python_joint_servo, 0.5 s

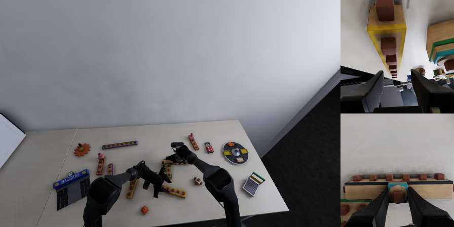R joints 31 124 -86 -7 46 34, 406 -82 47, 24 4 -97, 4 -100 -3, 30. L joints -31 114 -56 -68 47 -51, 237 -10 57, -16 -68 -72, 97 -26 3, 47. Camera -40 7 971, 69 -4 -72, -3 -100 2
right.servo_j([0.541, 2.157, -1.508, -0.127, 0.798, 0.598])
right.gripper.move(0.030)
left.servo_j([-0.537, 1.987, -0.977, -1.195, 0.817, -0.898])
left.gripper.move(0.047)

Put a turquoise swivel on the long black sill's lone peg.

right.servo_j([0.536, 2.153, -1.508, -0.123, 0.792, 0.591])
right.gripper.move(0.018)
left.servo_j([-0.540, 1.994, -0.976, -1.192, 0.833, -0.907])
